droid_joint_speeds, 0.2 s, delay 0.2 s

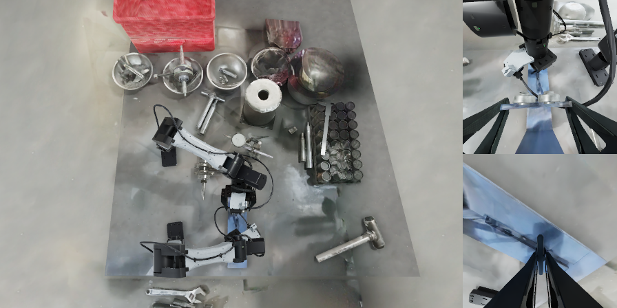R joints -4 93 57 -54 -3 -31, 269 -239 52, 1 4 -100, 45 -89 -3, 15. L joints -34 105 89 -49 41 55, 289 -104 187, -11 -73 -68, -99 15 0, 86. Camera 262 -113 1280, 3 20 -98, 99 -13 0

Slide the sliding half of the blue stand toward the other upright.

[0.05, 0.00, 0.00, 0.00, -0.09, -0.01, 1.00, 0.02, 0.03, -0.02, 0.09, 0.13, 0.02, 0.26]
